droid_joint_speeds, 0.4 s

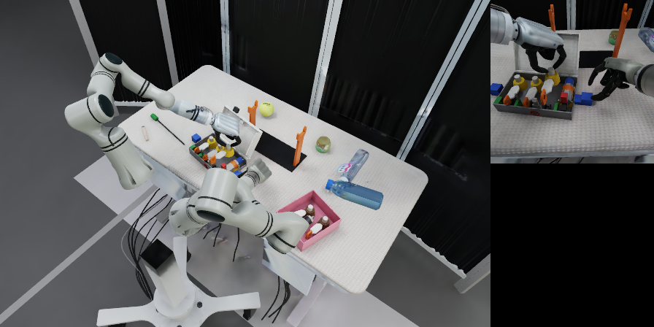R joints 28 -110 32 -113 -24 66 -64, 343 -32 49, -8 82 -56, 99 2 -12, 51, tips -19 90 118, -33 133 136, -29 87 77, -41 86 60, -60 81 54. L joints -46 -77 -30 -97 -132 -10 -120, 389 83 85, -32 -23 -92, 60 -80 -1, 15, tips 15 96 107, 41 111 136, 36 84 80, 49 85 63, 64 81 53. Camera -328 -574 1150, 50 40 -77, 63 -78 0

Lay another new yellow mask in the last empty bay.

[0.01, 0.00, 0.00, 0.00, 0.00, 0.00, 0.00, 0.45, 0.000, 0.000, 0.000, 0.000, 0.000, 0.000, 0.000, 0.000, 0.000, 0.000, 0.000, 0.000, 0.000, 0.000, 0.000, 0.00, -0.03, 0.01, 0.01, 0.00, -0.02, 0.00, 1.00, 0.000, 0.000, 0.000, 0.000, 0.000, 0.000, 0.000, 0.000, 0.000, 0.000, 0.000, 0.000, 0.000, 0.000, 0.000]
